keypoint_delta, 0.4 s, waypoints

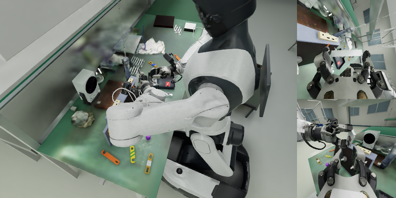R 21 690 725, -90 -10 -42, -43 9 90, 30. L -66 690 690, -42 27 87, 25 -88 40, 97. Camera 995, 0 79 62, 100 0 0

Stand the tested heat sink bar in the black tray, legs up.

R500500500499501504502500496 L497514495515516490550454544
